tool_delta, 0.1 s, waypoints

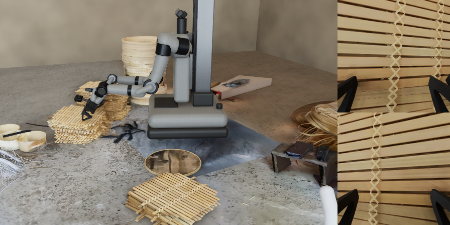R -507 763 2159, -60 78 -20, 8 31 95, 90. L -517 754 2025, -54 78 32, 9 -32 94, 90. Base. Camera 908, 0 34 94, 100 0 0

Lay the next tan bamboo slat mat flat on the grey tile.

R491492496499500501499 L490493490501500502499 B500500500
